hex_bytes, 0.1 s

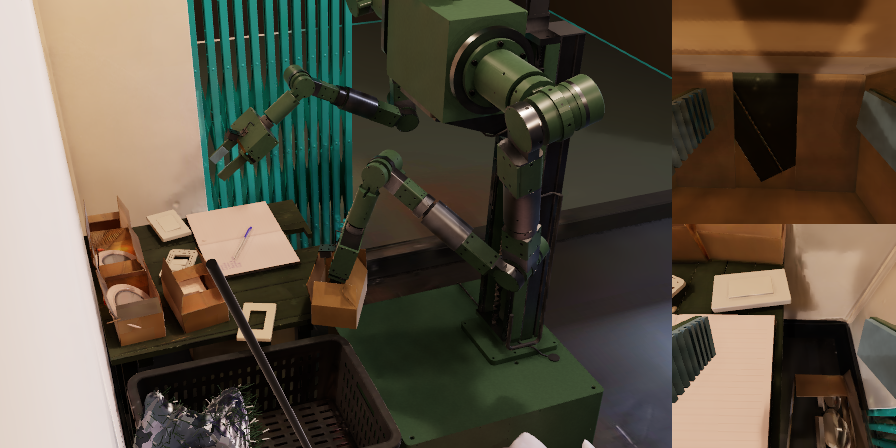R -285 1001 1930, -73 62 -26, -34 -1 94, 86. L -7 1089 1546, -30 95 3, 16 2 99, 85. Base. Camera 1128, 0 52 86, 100 0 0

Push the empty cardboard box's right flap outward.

80080080080080080000683A83081180080080000A800800800
